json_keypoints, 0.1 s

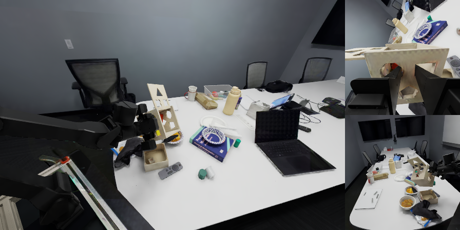R 384 -44 284, 91 -2 -41, -34 -59 -73, 22. Camera 88 -341 643, 67 46 -59, 59 -81 3
{"arm": {"points": [275.2, -42.3, 333.8, 391.6, -32.0, 299.5, 377.2, -56.8, 268.9]}}

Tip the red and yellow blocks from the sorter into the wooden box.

{"arm": {"points": [251.5, -17.3, 313.1, 364.7, -11.0, 272.4, 357.3, -18.8, 255.5]}}
